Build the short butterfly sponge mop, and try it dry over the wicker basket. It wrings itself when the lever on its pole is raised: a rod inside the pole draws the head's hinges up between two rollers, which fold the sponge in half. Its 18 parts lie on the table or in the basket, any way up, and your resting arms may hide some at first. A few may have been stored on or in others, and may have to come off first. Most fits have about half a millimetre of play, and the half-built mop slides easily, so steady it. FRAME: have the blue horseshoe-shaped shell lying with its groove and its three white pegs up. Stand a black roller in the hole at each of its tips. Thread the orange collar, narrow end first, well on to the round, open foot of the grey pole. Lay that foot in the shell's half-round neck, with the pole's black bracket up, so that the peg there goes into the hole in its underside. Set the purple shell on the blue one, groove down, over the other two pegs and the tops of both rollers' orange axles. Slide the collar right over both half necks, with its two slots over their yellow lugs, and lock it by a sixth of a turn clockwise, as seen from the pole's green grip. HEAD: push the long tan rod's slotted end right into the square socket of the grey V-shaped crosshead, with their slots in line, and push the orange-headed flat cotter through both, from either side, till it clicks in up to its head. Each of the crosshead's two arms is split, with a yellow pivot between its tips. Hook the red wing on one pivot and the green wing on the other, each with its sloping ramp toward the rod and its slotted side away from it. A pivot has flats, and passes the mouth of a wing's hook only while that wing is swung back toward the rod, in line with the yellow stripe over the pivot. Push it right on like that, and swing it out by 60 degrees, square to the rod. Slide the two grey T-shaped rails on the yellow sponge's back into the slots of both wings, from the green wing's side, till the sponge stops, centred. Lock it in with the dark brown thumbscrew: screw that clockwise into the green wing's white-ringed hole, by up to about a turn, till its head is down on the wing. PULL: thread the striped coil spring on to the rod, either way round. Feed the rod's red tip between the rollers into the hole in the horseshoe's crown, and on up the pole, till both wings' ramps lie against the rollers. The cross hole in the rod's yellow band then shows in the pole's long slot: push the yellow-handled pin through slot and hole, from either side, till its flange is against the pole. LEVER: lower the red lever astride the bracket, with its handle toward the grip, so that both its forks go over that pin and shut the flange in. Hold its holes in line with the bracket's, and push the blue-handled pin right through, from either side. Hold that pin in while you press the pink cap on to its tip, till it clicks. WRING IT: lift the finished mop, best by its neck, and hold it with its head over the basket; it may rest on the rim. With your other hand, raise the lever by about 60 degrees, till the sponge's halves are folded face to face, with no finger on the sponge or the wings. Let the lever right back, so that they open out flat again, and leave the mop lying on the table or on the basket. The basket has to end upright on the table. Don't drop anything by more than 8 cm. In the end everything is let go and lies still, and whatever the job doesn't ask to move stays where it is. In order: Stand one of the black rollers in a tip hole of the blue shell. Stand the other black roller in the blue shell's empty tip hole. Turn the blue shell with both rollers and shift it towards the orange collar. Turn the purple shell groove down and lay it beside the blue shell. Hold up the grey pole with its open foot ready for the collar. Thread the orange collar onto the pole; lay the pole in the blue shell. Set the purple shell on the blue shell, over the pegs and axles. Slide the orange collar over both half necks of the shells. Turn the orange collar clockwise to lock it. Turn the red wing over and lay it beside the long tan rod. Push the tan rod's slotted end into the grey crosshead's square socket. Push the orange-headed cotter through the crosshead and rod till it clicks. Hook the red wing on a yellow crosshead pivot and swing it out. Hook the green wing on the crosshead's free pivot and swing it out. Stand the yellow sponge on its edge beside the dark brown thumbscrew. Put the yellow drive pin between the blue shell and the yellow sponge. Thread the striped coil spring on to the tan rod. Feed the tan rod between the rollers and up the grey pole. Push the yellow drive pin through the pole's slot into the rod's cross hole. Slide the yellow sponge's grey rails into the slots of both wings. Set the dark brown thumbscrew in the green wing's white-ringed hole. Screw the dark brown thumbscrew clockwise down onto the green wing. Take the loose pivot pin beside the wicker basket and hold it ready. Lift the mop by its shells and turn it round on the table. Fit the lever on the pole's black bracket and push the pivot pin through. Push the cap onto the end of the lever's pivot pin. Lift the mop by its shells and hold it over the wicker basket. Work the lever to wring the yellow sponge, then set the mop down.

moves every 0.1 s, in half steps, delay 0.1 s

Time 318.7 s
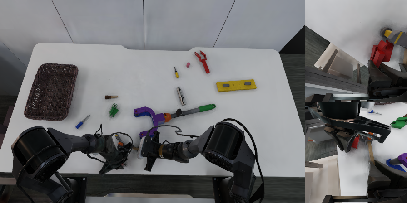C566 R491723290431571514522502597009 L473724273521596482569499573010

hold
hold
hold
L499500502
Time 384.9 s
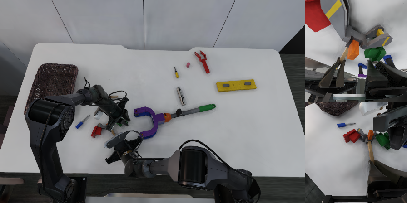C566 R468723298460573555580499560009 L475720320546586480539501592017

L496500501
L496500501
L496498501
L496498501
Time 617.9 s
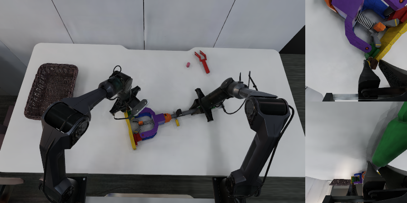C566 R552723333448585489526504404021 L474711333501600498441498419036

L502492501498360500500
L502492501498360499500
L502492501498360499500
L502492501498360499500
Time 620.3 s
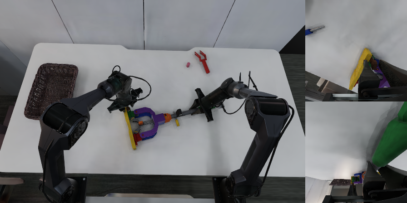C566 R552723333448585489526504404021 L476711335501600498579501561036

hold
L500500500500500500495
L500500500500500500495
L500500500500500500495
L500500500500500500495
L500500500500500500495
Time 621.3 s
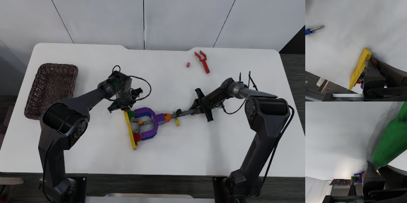C566 R552723333448585489526504404021 L476711335501600498579501561021

L500500500500500500495
L500500500500500500495
L500500500500500500495
L500500500500500500495
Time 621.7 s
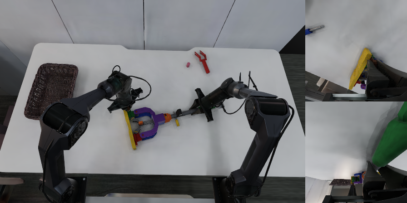C566 R552723333448585489526504404021 L476711335501600498579501561014

L500500500500500500495
L500500500500500500495
L500500500500500500495
L500500500500500500495
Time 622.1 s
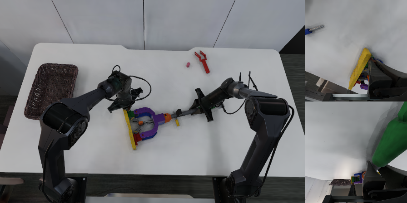C566 R552723333448585489526504404021 L476710335501600498579500561008

L500500500500500500495
L500500500500500500508
hold
hold
hold
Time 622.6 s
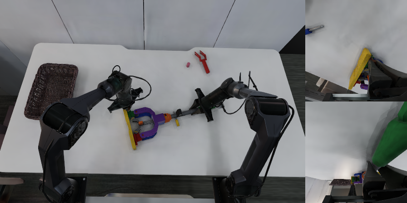C566 R552723333448585489526504404021 L476710335501600498579500561009

hold
L500502500502540500500
L500502500502580500500
L500502498502610500500
L500502498502622501500
L500504498502624501500
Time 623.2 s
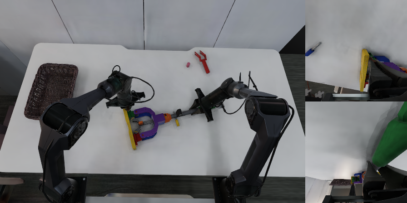C566 R552723333448585489526504404021 L476710335501600499597499525009

L500504498502624501500
L498504499502624501500
L498504499500626502500
L497506497500626502500
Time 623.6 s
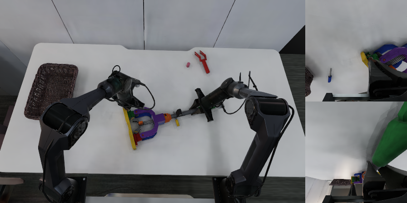C566 R552723333448585489526504404021 L476710334502600499590498457009

L499506496500626502500
L498508499500626502500
L497508497500626502500
L497508497500626502500
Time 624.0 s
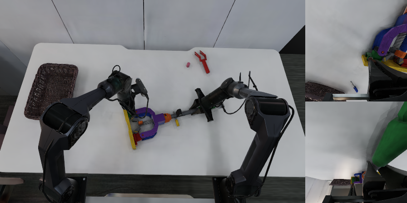C566 R552723333448585489526504404021 L476710333502600499534498406009

L497508497500626502500
L495508497501626504500
L495508497501628504500
L495508497501628504500
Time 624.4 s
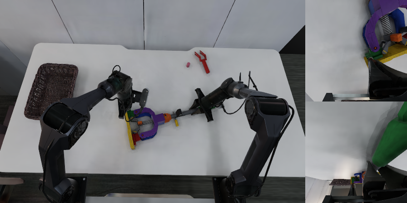C566 R552723333448584489526504404021 L475711333502600499475499403009

L495508497501628504500
L495508497499588504500
L495508497499548504500
L495508497499518504500
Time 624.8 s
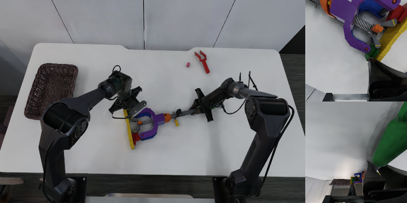C566 R552723333448584489526504404021 L474711333502600499426501433009

L495508497499510502500
L495508497499508502500
L495508497499506502500
L495506497
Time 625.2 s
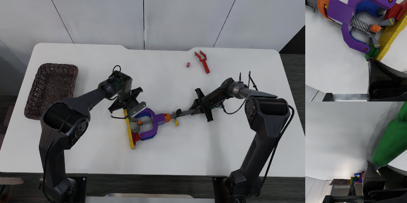C566 R552723333448584489526504404021 L474711333502600499422501437009

L495506497
L497504497
L497504497
L497504497
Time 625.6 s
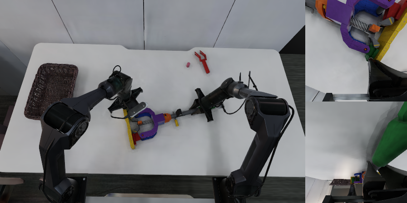C566 R552723333448585489526504404021 L474711333502600498422500438009

L498504499
hold
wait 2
L500500498498500500528
L500500498498500500528
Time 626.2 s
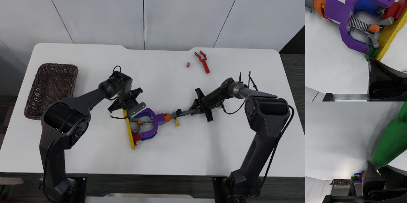C566 R552723333448585489526504404021 L474711333501600498422500438015

L500500500500500500515
hold
hold
hold
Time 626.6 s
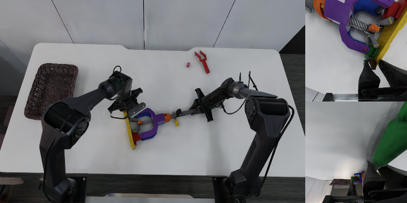C566 R552723333448585489526504404021 L474712333501600498422500438036

hold
L500498500498456500500
L500498500498410500500
L502498500498376500500
L502496501498364500500
L502496501498360500500
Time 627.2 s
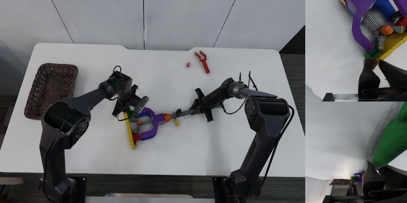C566 R552723333448585489526504404021 L474712332501600498458498409036

L503496503498360499500
L503496503498360499500
L503496503498360499500
L504496501500358498500
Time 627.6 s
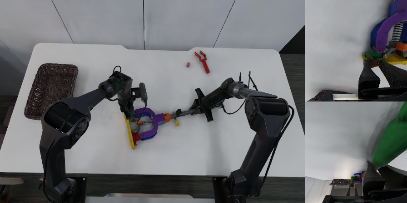C566 R552723333448585489526504404021 L475712332500600498533498406036

L505496503500358498500
L505496503499358496500
L504496501499358496500
L504496501499358496500
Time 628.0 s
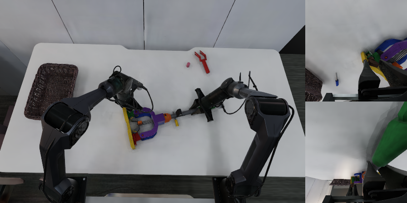C566 R552723333448585489526504404021 L476712333500600498590499456036

L506496500499358496500
L507494504501358498500
L507492504501358498500
L507492504503402497500
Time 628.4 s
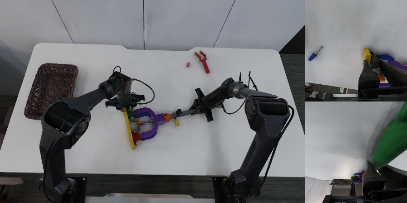C566 R552723333448585489526504404021 L475712334499600497594502533036

L506494507503448497500
L506494507505482495500
L508492506505494495500
L506492507503496497500
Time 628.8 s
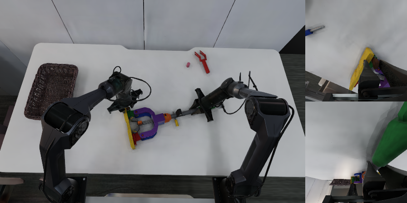C566 R552723333448585489526504404021 L475712334500600497580502560036

L507492504503496497500
L505492505
L505492505
L503496503
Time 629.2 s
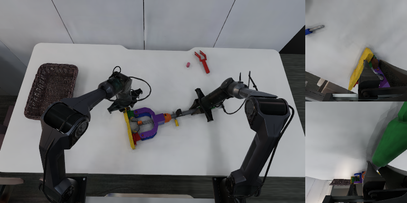C566 R552723333448585489526504404021 L475712335500600498579501561036

hold
hold
L502500500500500500495
L502500500500500500495
L500500500500500500495
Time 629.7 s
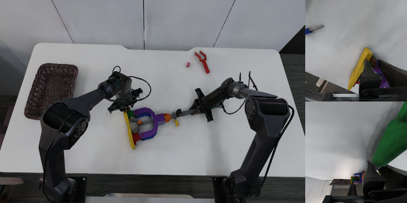C566 R552723333448585489526504404021 L476711335501600498579500562032

L500500500500500500495
L500500500500500500495
L500500500500500500495
L500500500500500500495
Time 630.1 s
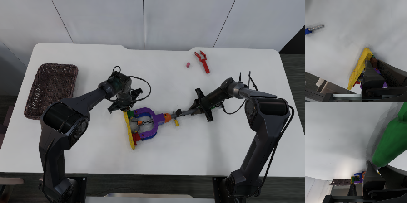C566 R552723333448585489526504404021 L476711335501600498579500562025

L500500500500500500495
L500500500500500500495
L500500500500500500495
L500500500500500500495
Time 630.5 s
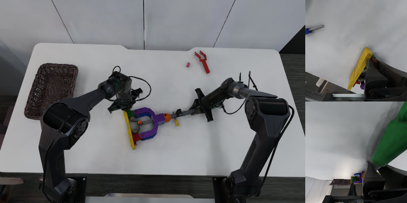C566 R552723333448585489526504404021 L476711335501600498579500562018

L500500500500500500495
L500500500500500500495
L500500500500500500495
L500500500500500500495
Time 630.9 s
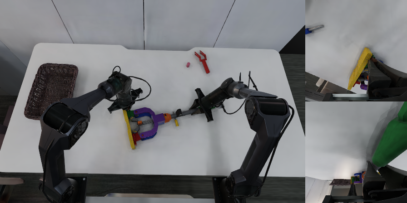C566 R552723333448585489526504404021 L476711335501600498579500562010

L500500500500500500495
L500500500500500500495
L500500500500500500495
L500500500500500500508
hold
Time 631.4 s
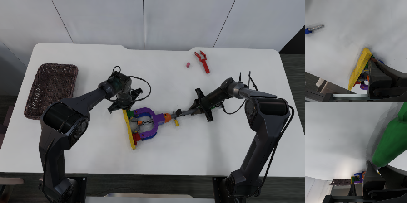C566 R552723333448585489526504404021 L476711335501600498579500562008

hold
hold
L500500500500528500500
L500500500502554500500
L500500500502574500500
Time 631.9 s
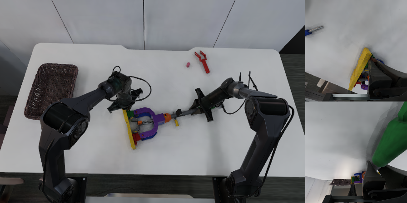C566 R552723333448585489526504404021 L476711335501600498582500557009

L500500500502582500500
L500500500502584500500
L500500500502584500500
L500502500500556500500
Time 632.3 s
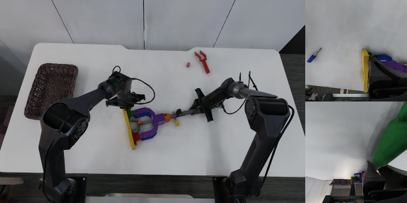C566 R552723333448585489526504404021 L476711334501600499599499516009

L500502498500530500500
L498500499499514502500
L498500499499508502500
L496502499499506502500
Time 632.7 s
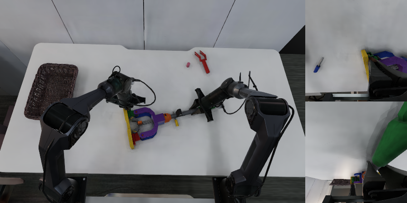C566 R552723333448585489526504404021 L477711334502600499600498500009

L496502499499506502500
hold
hold
hold
